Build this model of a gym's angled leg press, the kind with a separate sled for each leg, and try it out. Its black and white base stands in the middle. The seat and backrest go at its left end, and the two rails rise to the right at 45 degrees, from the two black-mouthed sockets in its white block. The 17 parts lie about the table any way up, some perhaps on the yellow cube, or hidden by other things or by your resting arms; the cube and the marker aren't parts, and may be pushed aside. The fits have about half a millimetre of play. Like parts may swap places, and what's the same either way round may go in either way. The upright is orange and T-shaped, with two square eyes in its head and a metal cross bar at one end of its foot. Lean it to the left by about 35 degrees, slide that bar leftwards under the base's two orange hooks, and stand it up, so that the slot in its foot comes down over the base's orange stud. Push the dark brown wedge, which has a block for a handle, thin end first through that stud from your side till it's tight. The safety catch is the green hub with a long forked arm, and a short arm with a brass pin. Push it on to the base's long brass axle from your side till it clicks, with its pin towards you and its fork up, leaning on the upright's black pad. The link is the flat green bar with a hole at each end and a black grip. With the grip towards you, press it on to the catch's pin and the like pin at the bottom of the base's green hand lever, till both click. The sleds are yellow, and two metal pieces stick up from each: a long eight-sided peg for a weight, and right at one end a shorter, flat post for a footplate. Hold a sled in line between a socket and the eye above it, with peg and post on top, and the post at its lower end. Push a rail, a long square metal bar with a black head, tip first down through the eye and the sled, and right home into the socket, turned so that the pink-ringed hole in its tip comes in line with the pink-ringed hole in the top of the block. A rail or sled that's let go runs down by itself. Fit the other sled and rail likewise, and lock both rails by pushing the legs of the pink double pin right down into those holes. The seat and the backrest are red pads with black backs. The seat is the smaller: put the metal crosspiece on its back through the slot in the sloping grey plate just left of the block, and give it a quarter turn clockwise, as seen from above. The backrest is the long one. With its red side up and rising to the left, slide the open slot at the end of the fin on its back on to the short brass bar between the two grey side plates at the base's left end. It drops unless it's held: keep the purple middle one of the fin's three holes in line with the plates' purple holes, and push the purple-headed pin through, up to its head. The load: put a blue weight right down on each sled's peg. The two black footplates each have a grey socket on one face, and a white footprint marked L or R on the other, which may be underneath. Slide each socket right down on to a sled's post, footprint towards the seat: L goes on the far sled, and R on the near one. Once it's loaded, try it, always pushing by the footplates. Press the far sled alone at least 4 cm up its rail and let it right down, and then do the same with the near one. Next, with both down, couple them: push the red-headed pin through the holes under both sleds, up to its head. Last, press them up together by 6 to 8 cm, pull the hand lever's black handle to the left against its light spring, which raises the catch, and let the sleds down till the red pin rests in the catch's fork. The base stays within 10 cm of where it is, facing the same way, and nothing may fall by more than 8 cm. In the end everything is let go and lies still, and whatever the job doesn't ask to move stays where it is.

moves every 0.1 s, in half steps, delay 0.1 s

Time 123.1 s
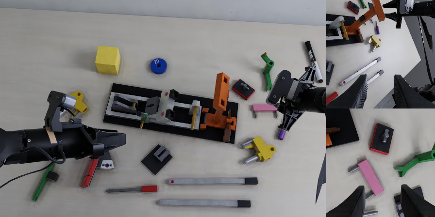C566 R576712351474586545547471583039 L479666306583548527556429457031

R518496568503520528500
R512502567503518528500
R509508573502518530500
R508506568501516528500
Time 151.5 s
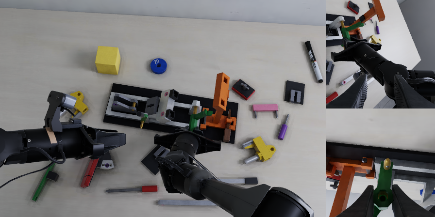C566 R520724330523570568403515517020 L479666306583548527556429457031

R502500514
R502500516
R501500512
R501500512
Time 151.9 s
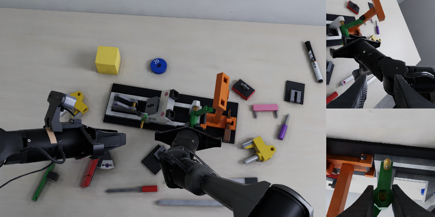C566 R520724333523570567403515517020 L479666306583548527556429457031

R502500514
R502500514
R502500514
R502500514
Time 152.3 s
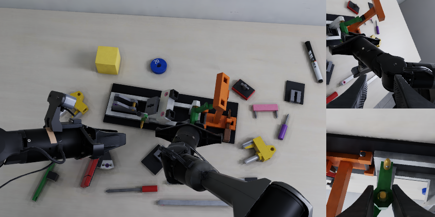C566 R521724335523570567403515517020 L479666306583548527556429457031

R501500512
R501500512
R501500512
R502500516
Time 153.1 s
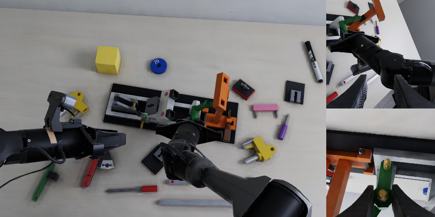C566 R521724336523571567403515518020 L479666306583548527556429457031

hold
R500500500501500506490 L496504517500498504500
R498502498501500510490 L490508535501498506500
R498502498502500516490 L480514555501496508500
R500502498502500520490 L474516566501496508500
R499502492502500518490 L475518559501496508500
R496504486500500514490 L476514551503498508500
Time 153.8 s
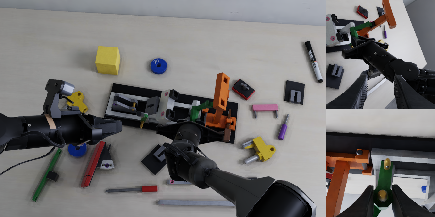C566 R521724336519571568402509517020 L476668314581551529559430460031

R494506487499498510514 L482510536503498506500
R495504489499498506511 L485508528
R491488479498500498509 L492504515
R491468471499500488500 L495500507
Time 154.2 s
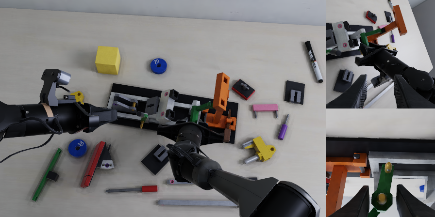C566 R520725336516572568402506517030 L473670320579553531562432461031

R489456461497506488500 L498498502
R485448457495510493500
R483462456491518507500
R483478456486526520500
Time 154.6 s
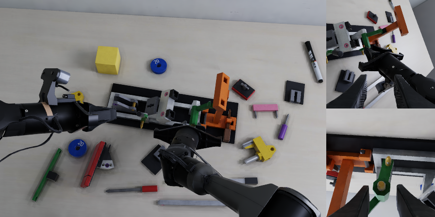C566 R519720331522572565403512520030 L473670321579553531562432461031

R476490454483530530500
R472492453482530534500
R462492452484530536508
R456490453484530538508
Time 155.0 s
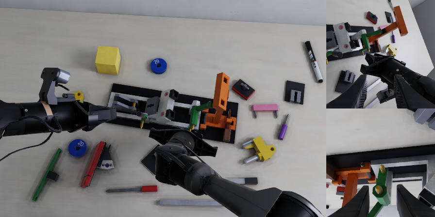C566 R516719325521581555406501535031 L473670321579553531562432460031

R446490454485530540505
R442490456485528540500
R435488459487528542500
R429486460487528542500
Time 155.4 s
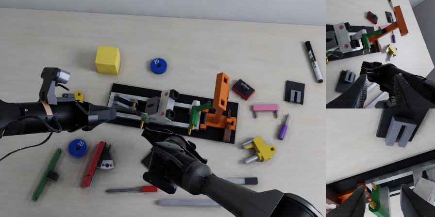C566 R508719319513588545414488549038 L472670321579553531562432460031

R423484463487528544500
R419484465487528546500
R416488468487526546500
R414488468487526544500
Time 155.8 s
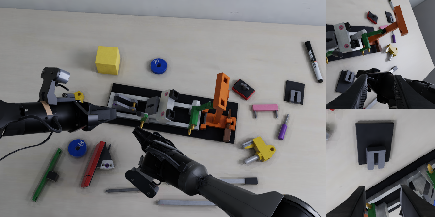C566 R498718315501592538427475563038 L472670321579553531562432460031

R414490468485526542500
R413492466483528542500
R413494466481528543500
R413494466479528541500
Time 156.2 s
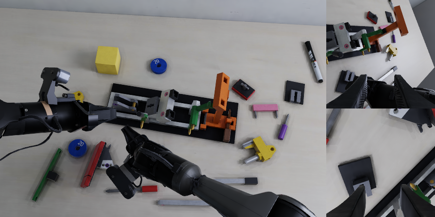C566 R486717311487594533443466575038 L472670321579553531562432460031

R412492468479528541500
R414490468476528539500
R414488468476530539500
R414488468476530539500
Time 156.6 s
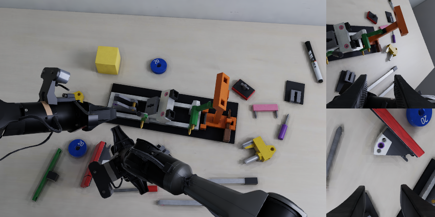C566 R474716308473593526462466586038 L472670321579553531562432460031

R416488468476530537500
R416486468474530537500
R416486470472530536500
R418486471472530536500
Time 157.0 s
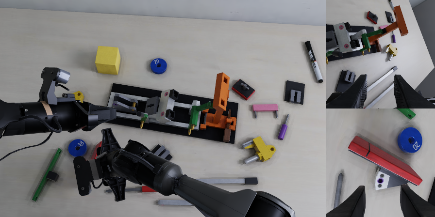C566 R462716304461590520483472594038 L472670321579553531562432460031

R419488475472532534500
R419490477474534533500
R417496480473534529500
R415502482473536527500
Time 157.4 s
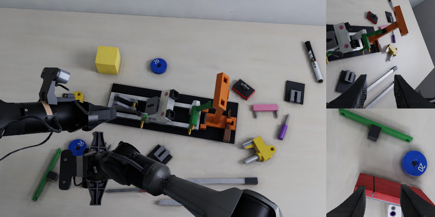C566 R451716302451586515503484599038 L472670321579553531562432460031

R424514487476534521500
R435522492482530516500
R447522494487524512500
R457518497493518507500
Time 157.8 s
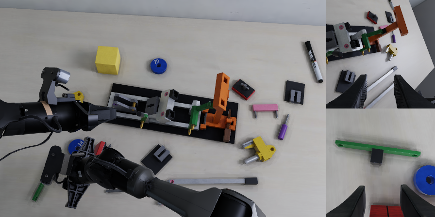C566 R441721301446583515522497597038 L472670321579553531562432460031

R466512498497514506500
R471508497497512506500
R475504495499508506500
R477502495499508506500
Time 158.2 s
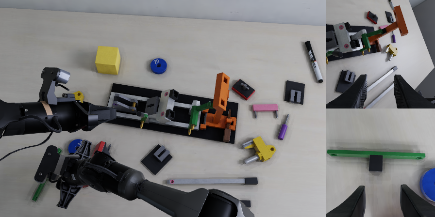C566 R437725302447583517530499595038 L472670321579553531562432460031

R477500495498506504500
R475500495499506506500
R477502493498506504500
R483500490498504504500
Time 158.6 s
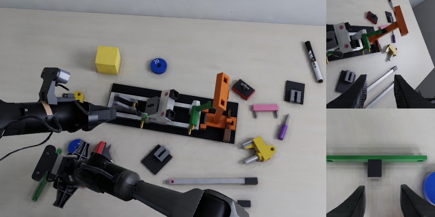C566 R435727302448583518533500594038 L472670321579553531562432460031

R487494489
R489490491
R489488491
R489488491
R489488491
R489488491
R489488491
R489488489
R489488491
R489490491
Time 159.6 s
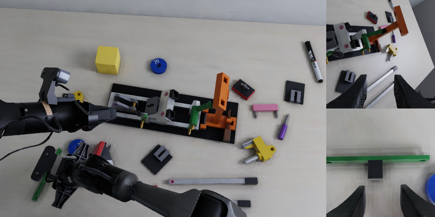C566 R435729302448583519535500594038 L472670321579553531562432460031

R491488493
R491490495
R491490495
R491490495
R491490495
R491490495
R491490495
R494492497
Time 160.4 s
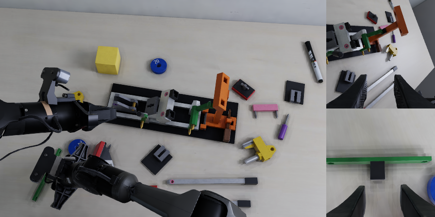C566 R434728301448583519534501594038 L472670321579553531562432460031

R496494498
R498496500
R498496500
R500496500
R500496500
R500496500
R490508501
R482518502
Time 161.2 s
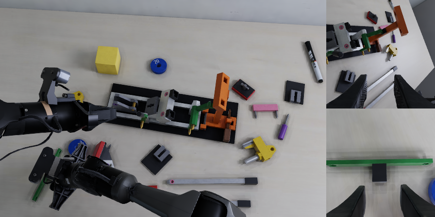C566 R433728301447583519535501594038 L472670321579553531562432460031

R484518502
R486524502
R488524503
R490518503
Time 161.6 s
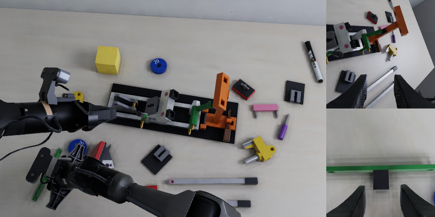C566 R430730302446582519535501594038 L472670321579553531562432460031

R492516503
R494516501
R494518501
R494520501
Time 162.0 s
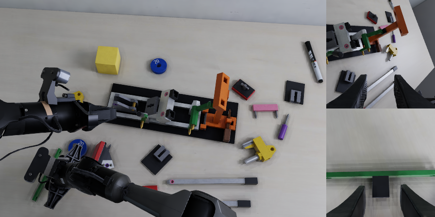C566 R429732303446582519535501594038 L472670321579553531562432460031

R494520503
R496520500
R500516500
R502512498
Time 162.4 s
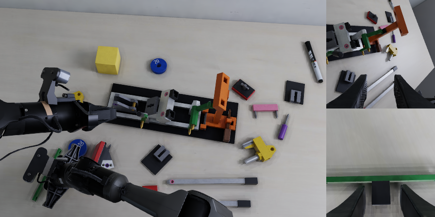C566 R427734303445581519535501594038 L472670321579553531562432460031

R504508498500500496461
R504506498500500496461
R504506498500500496476
R504506498500500496482
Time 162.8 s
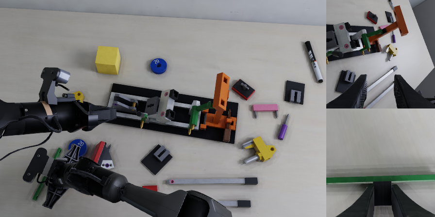C566 R427735303446582520535501594019 L472670321579553531562432460031

R504506498500500498482
R504508498500500498482
R504506498
R504506498
R504508498
R504508500
R504506500
R504506500
R504506500
R504506500
R504508498
R504506498
R504506500
R504506500
R504506500
R504506498
R504506498
R504506500
R504506498
R504506498
R504506500
R504506500
R504506500
R504506498
R504506498
R504506498
R504506498
R502482500
R502460500500500500490
R517430494504498504490
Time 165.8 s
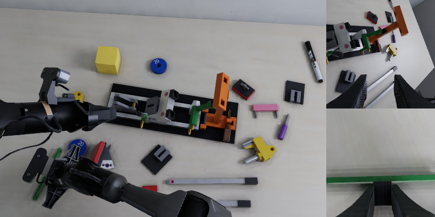C566 R427735303446582520535501594019 L472670321579553531562432460031

R531402488509496509490
R554386482514494514490
R572384479516494516490
R581412484513498509490
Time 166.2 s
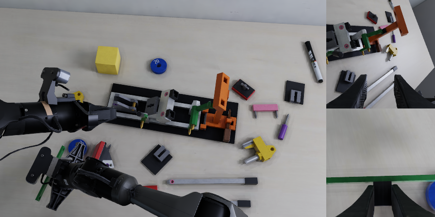C566 R434722300444580522534498594019 L472670321579553531562432460031

R581440490506506503490
R562464499502508500490
R565480508500514496490
R570488514497518492490
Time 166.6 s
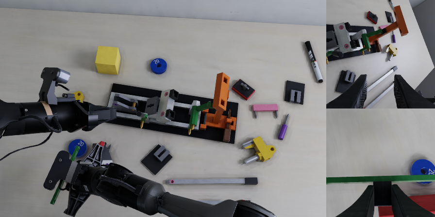C566 R446713297443579525535495594019 L472670321579553531562432460031

R577492519495524491490
R579496521493526489490
R586502526492532485490
R590506528492536483490
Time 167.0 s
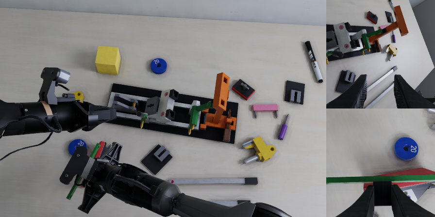C566 R457713300451582529545495589019 L472670321579553531562432460031

R567502522494528487490
R568502526497530488490
R576502529499536488490
R563500525499530490490
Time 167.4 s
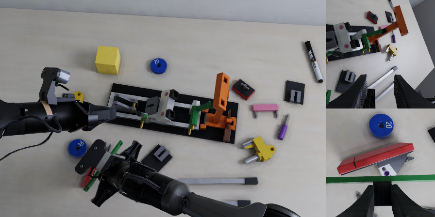C566 R468714303463586534559493581019 L472670321579553531562432460031

R568500528499536490490
R572500532499540490490
R579500537501548494490
R579502541504552496490
